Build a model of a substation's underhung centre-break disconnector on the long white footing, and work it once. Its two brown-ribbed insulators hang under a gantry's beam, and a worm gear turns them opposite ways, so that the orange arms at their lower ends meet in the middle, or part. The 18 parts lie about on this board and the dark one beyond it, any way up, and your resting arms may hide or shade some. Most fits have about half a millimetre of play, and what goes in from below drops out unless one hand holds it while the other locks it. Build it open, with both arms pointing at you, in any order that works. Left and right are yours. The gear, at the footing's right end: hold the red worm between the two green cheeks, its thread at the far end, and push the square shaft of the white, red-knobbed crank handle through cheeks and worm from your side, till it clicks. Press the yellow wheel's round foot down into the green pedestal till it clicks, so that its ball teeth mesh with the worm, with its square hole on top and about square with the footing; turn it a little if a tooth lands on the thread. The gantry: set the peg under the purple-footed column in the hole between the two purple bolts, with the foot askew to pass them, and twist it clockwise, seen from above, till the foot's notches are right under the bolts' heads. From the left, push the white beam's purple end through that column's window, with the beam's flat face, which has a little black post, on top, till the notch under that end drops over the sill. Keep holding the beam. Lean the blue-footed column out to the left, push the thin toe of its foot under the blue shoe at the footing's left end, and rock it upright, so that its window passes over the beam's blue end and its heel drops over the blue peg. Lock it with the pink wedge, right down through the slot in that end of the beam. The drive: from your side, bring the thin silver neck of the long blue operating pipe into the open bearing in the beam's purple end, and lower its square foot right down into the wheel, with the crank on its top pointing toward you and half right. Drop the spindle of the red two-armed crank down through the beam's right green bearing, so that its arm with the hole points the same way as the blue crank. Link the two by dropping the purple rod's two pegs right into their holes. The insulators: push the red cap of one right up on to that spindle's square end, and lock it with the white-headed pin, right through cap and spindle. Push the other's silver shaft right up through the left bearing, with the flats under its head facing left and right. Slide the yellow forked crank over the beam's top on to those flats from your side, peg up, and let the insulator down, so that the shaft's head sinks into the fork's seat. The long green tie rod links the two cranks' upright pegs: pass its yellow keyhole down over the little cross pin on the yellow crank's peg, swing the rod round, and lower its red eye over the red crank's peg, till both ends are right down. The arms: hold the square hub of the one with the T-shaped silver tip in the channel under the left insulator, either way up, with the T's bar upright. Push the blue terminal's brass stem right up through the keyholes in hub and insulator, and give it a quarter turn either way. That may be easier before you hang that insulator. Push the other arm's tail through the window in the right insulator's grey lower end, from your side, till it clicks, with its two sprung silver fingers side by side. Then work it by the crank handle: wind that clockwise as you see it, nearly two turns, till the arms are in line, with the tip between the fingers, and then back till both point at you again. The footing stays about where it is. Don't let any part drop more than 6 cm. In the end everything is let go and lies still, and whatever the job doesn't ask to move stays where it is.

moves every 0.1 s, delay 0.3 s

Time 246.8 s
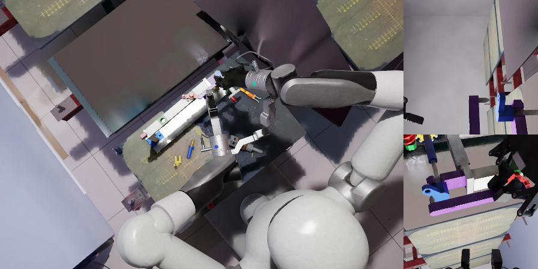C586 R515748314444578527429471436022e631703290 L506765306481501598501600499012e469716205

hold
hold
hold
hold
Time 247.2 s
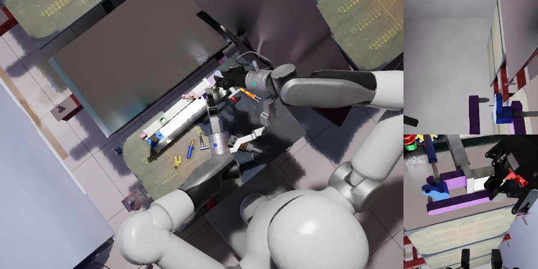C586 R515748314444578527429471436022e631703290 L506766307482500598500600500012e469718206

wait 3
L500504500499500499490
L499507500498500498490
L499508500498501498490
L499506500
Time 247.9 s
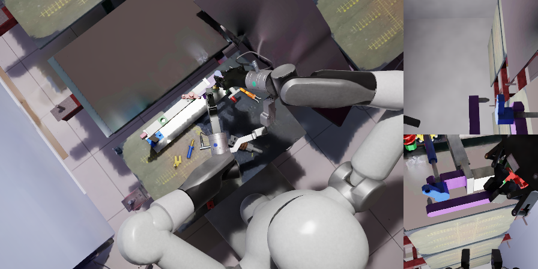C586 R515748314444578527429471436022e631703290 L506766308482501598500600499011e469718206

L499504500e496507499
L500505500e496509499
L499506500
L500505500
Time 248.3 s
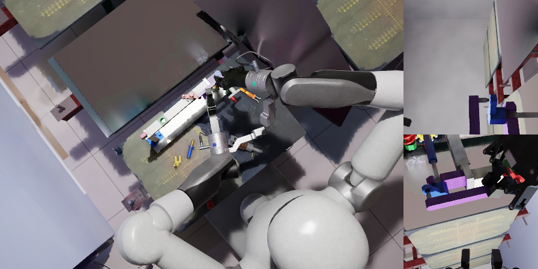C586 R515748314444578527429471436022e631703290 L506768308483502598501600498012e468719206

L501503500
L501502500
hold
hold
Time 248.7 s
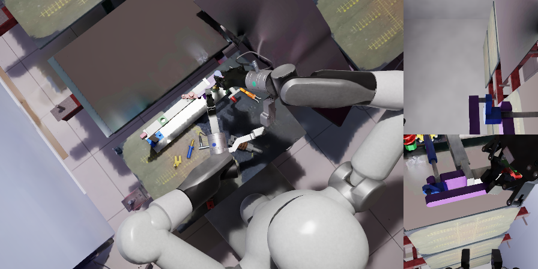C586 R515748314444578527429471436022e631703290 L506770308482502598502600498011e468721206

L500504500499500499490
L500507500
L500508500
L500505499
L500502499
L500502499
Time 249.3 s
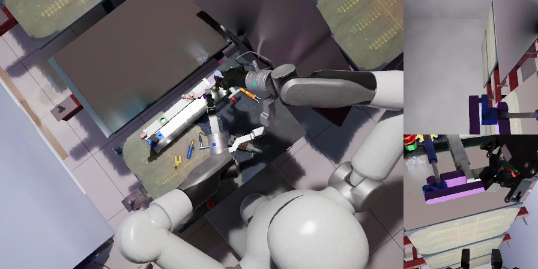C586 R515748314444578527429471436022e631703290 L506772308482503598503600497011e468722206

L500502500
L500502500
L500502499
L500502499
L500502500
L500502500
L500502499
L500502499
L500502500
L500502500
L500501500
L500500500
L500500500500500500514
L500500500500500500508
L500500500500500500506
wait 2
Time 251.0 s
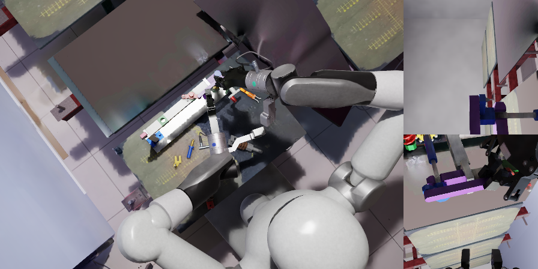C586 R515748314444578527429471436022e631703290 L506772308482503598503600497020e468722206

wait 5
L507500490
L513499481
L505485477501499495500
L491471478503496491500
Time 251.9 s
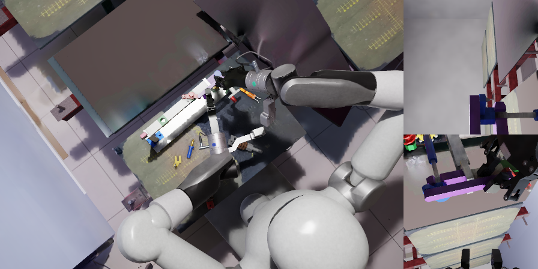C586 R515748314444578527429471436022e631703290 L506771307482503598502600498020e467722205

L477469485504494492500e481500471
L471477492503495495500e483499472
L466482494502495496500
L479487496502497498500
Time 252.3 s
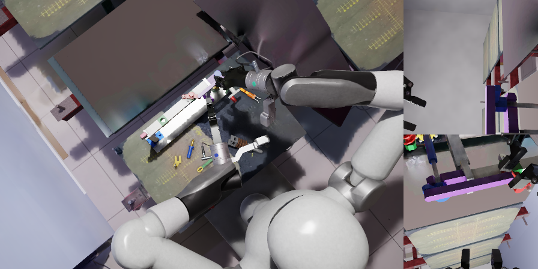C586 R515748314444578527429471436022e631703290 L504764298478502597511599500020e462723199

L479488497502497499500
L472490496501496499500
L463488494501494500500
L477492496501496500500
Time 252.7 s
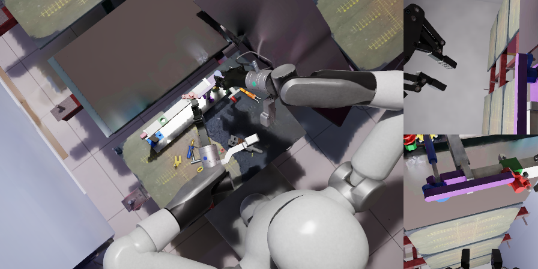C586 R515748314444578527429471436022e631703290 L494759297473502596515599503020e458721190

L477494496501496500500
L470494495501496501500
L462493494501495501500
L475495496500496500500
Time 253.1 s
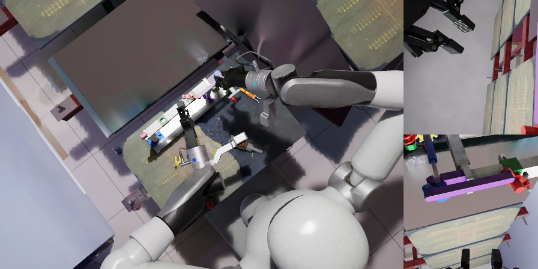C586 R515748314444578527429471436022e631703290 L483757295467501594516599504020e456719183

L476496495500496501500
L470496494500495502500
L462496492500494502500
L476496495500497501500e496503486
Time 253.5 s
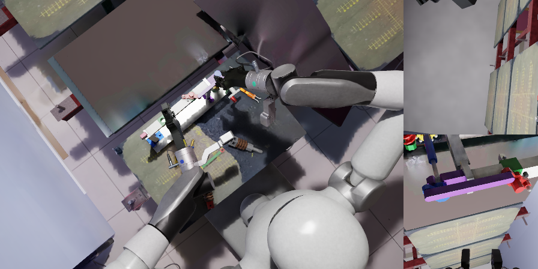C586 R515748314444578527429471436022e631703290 L471755293462501592515599505020e455717177

L476497495499496501500e496505486
L469499493499495501500
L463499491499494501500
L476498494500496501500
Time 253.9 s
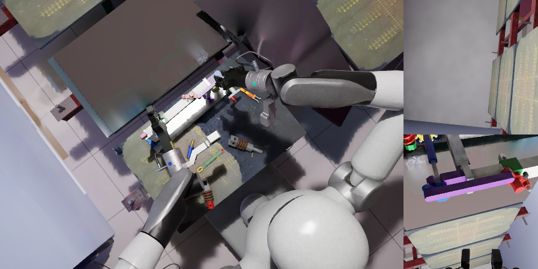C586 R515748314444578527429471436022e631703290 L460754290456501590513599505020e454717172

L477497494500496502500
L470499492499495502500
L463499490499494502500e496509483
L477498494499497502500e496511487
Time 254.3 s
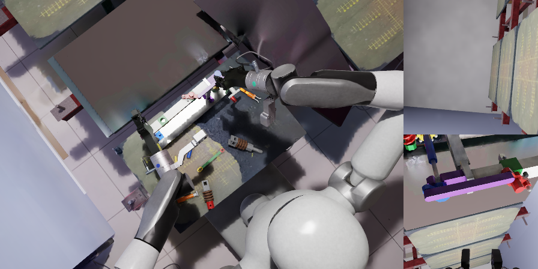C586 R515748314444578527429471436022e631703290 L449755288450502587511599504020e453718167

L475502493499496501500
L470502492499495502500
L465502490498494502500
L477500493499496501500
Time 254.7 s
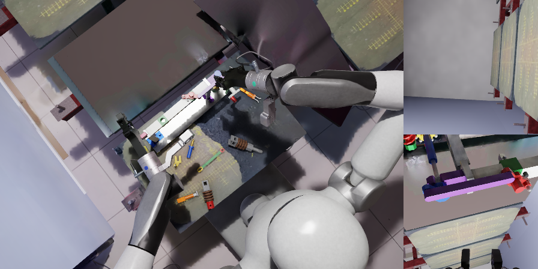C586 R515748314444578527429471436022e631703290 L437755285445502584508600503020e452720162

L481498495499497501500e498508493
L482500496499497501500e498510493
L481502495500496501500
L486502497
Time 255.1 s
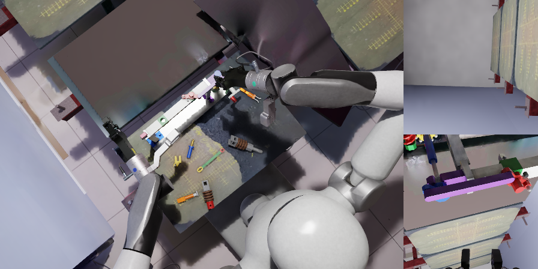C586 R515748314444578527429471436022e631703290 L427756282441503580506600501020e452720160

L489501497499498501500
L491501497
L492499498
L492499498500499501500
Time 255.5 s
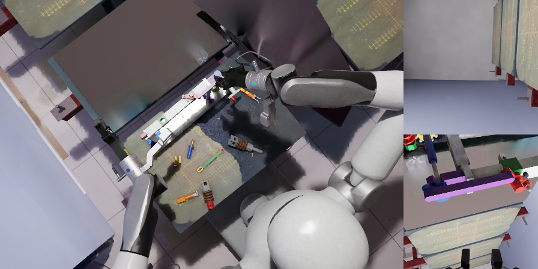C586 R515748314444578527429471436022e631703290 L421757280437503578505600500020e451722159

L492499498e499506497
L492499498499499501500e499507497
L494501498
L498499499
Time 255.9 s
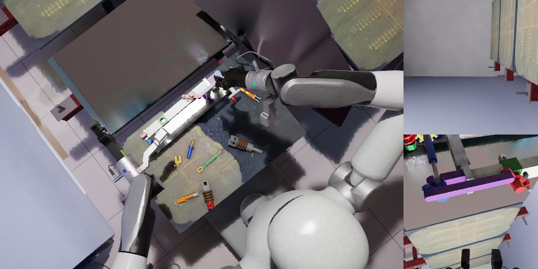C586 R515748314444578527429471436022e631703290 L418757280437503577504600499020e451723158

hold
hold
hold
R499510489497501497517
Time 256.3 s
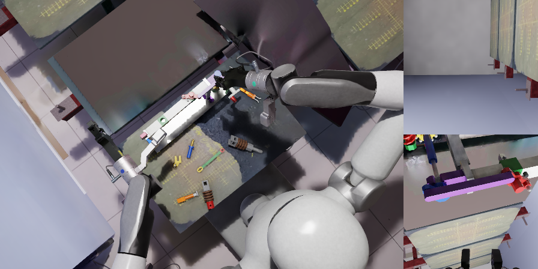C586 R515748314444578527429471436022e630702290 L416757279436504577504600499020e451724157

R497520477494502494517
R496525472494502493512
R497517482497502495500
R498518482496502495500
R497522476494503494500
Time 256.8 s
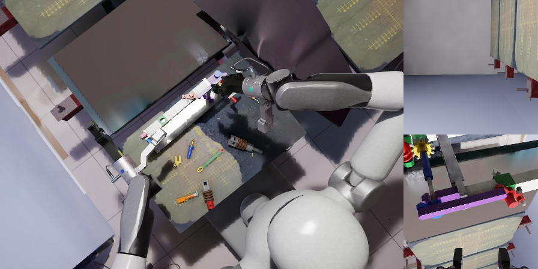C586 R514753307449583523425471440038e627700290 L416757279436503577504600499020e451724157

R497526472494503493500
R498517482497501495500
R498518482496501495500
R496522476494503494500
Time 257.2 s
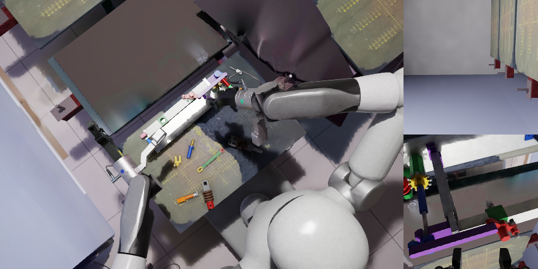C586 R513761298456588519421472446038e621698290 L416757279436503577504600499020e451724157

R496525472494503493500
R497516482497501496500
R498517482496501496500
R497521476494503494500
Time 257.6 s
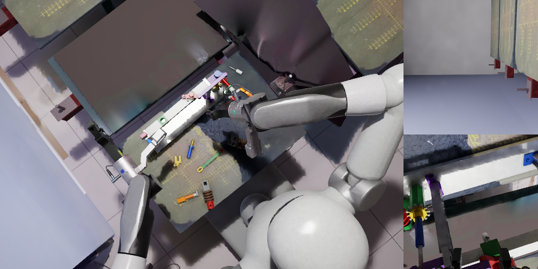C586 R512769289463592514417475451038e614697290 L416757279436503577504600499020e451724157

R496525471494503493500
R497516482497501496500
R498517482496501495500
R497521476494503494500e476499495
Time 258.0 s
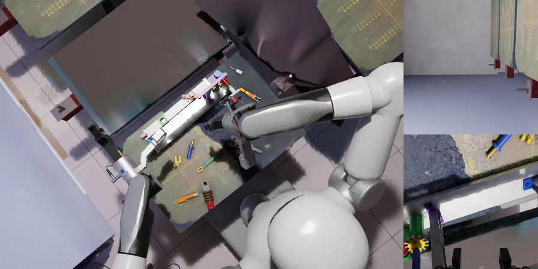C586 R510776280470595509413477455038e607696289 L416757279436503577504600499020e451724157

R496525471494503493500e471500494
R497517483497501495500
R497517482496501496500
R497520476494503495500
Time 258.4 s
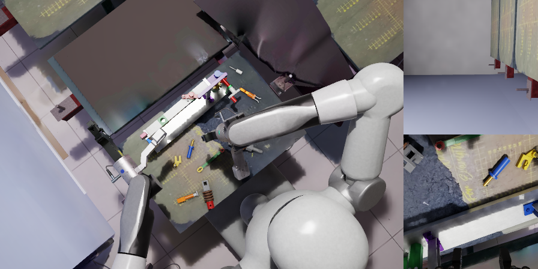C586 R509784271478597503410481460038e598696288 L416757279436503577504600499020e451724157

R497525471493503493500
R497517482496501495500
R497517482496501495500
R497520475494503494500
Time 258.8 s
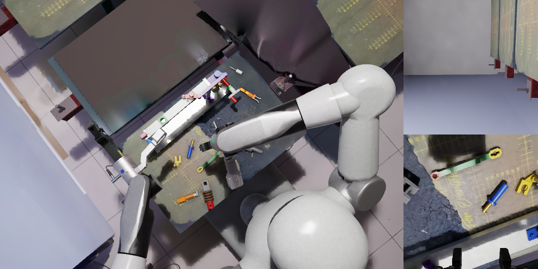C586 R508791262484599496408484464038e590698287 L416757279436503577504600499020e451724157

R497525470494503493500
R498517482496502496500
R498517481496502496500
R496520476494503495500
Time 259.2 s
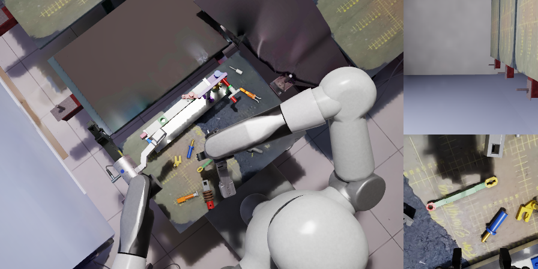C586 R507799253492599490406489469038e581702286 L416757279436503577504600499020e451724157

R496523472494502494500
R498517481496502495500
R498514484496501496500
R498513485496501497500
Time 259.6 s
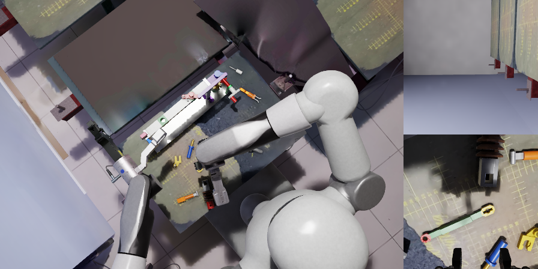C586 R505806245498599484404493473038e574707285 L416757279436503577504600499020e451724157

R499512485497501497500
R499510488497501497500
R499508490498501498500e493514502
R499507492498501498500e495514503
